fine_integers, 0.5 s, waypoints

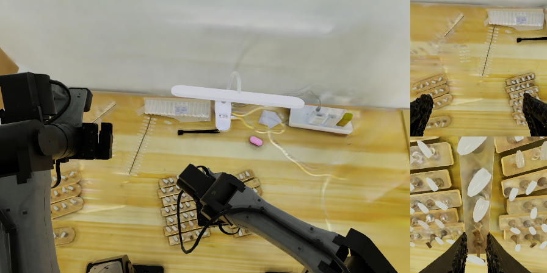R 162 -1 66, -1 0 -100, 15 -99 0, 21. L 273 281 292, 43 0 -90, 2 -100 0, 94. Camera 52 34 854, 39 1 -92, 5 -100 1
16186,-63,6618,-31312,-2388,165,2073,27273,28075,29236,-30649,-285,-6853,9400

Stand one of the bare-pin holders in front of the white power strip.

16023,-262,7141,-31317,-2361,181,1054,27264,28070,29236,-30652,-283,-6850,9400
